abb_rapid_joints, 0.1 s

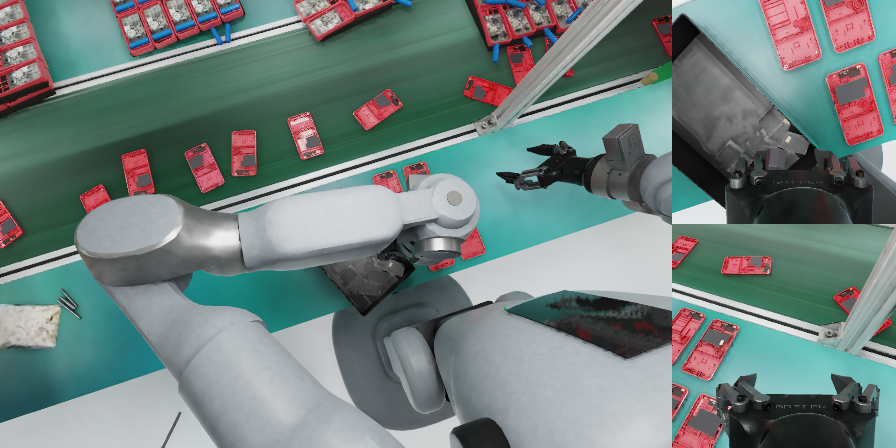R joints 13 -1 -96 136 81 -18 31, 322 -252 111, 54 20 -82, 34 -94 -1, 90. L joints -1 -55 72 -125 -157 13 -82, 200 55 82, -10 3 -99, -33 -94 1, 55. Camera 179 201 805, 18 -6 -98, -30 -95 0
T_ROB_R: MoveAbsJ [12.7,-0.6,-96.0,136.0,81.4,-17.8,30.6], vmax, fine, tool0;
T_ROB_R: g_MoveTo 89.6;
T_ROB_L: MoveAbsJ [-1.2,-55.4,72.2,-124.7,-156.7,13.2,-82.0], vmax, fine, tool0;
T_ROB_L: g_MoveTo 55.1;

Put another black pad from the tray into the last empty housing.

T_ROB_R: g_MoveTo 89.9;
T_ROB_L: MoveAbsJ [-1.4,-49.4,79.9,-128.7,-146.5,20.3,-76.4], vmax, fine, tool0;
T_ROB_L: g_MoveTo 56.2;
